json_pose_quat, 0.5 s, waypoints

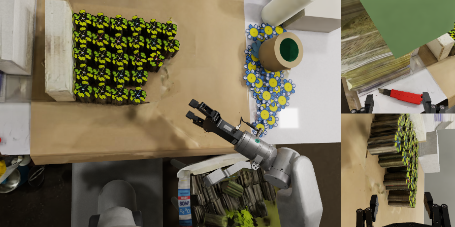R 343 -202 103, 57 76 -32, 33 14 93, 65. L 259 414 284, 74 -34 -58, -41 -91 2, 71. Camera 293 -13 699, 7 -21 -98, -3 -98 21
{"right": {"position": [0.343, -0.202, 0.103], "rotation": [0.134, 0.323, 0.744, 0.570], "gripper": 0.065}, "left": {"position": [0.259, 0.414, 0.284], "rotation": [0.103, 0.870, -0.183, 0.446], "gripper": 0.071}}

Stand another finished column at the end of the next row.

{"right": {"position": [0.200, -0.302, 0.029], "rotation": [-0.086, 0.521, 0.623, 0.577], "gripper": 0.066}}
